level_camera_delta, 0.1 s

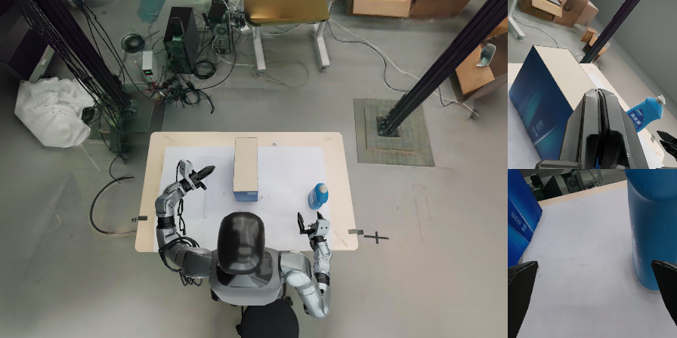R 244 1072 220, -16 29 94, 95 29 8, 82. L -143 923 366, 77 11 63, 58 -53 -62, 0. Camera 1191, 1 93 37, 100 -2 0

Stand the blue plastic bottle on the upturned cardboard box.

R512500498503501492500 L499490501507502504500
